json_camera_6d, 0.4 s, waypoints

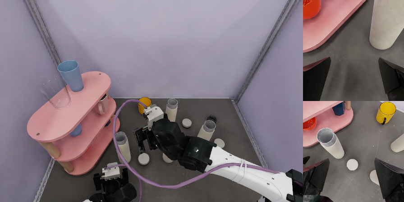R -17 131 648, -52 -26 81, 83 -39 40, 88. L -188 338 768, -26 -50 83, 97 -10 24, 89. Camera 866, 2 -68 -74
{"right": {"position": [-0.017, 0.131, 0.648], "rotation": [-0.212, -0.883, -0.419, 0.827, -0.391, 0.405], "gripper": 0.088}, "left": {"position": [-0.188, 0.338, 0.768], "rotation": [0.035, -0.859, -0.511, 0.966, -0.101, 0.237], "gripper": 0.089}}

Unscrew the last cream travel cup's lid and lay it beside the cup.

{"right": {"position": [-0.016, 0.134, 0.656], "rotation": [-0.238, -0.877, -0.416, 0.834, -0.404, 0.375], "gripper": 0.089}, "left": {"position": [-0.179, 0.323, 0.761], "rotation": [-0.029, -0.826, -0.563, 0.966, -0.167, 0.195], "gripper": 0.089}}
